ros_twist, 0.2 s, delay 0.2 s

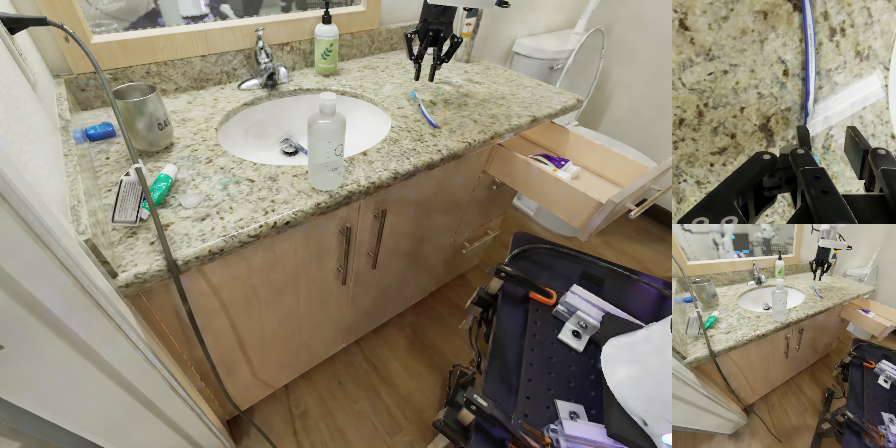R 495 -494 72, -4 17 -99, 85 52 5, 32. Camera 303 325 366, 32 -63 -71, -88 -48 3

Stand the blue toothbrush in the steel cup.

twist: {linear: {x: -0.004, y: 0.002, z: 0.002}, angular: {x: 0.00, y: 0.03, z: -0.02}}
gripper: {position: 0.032}
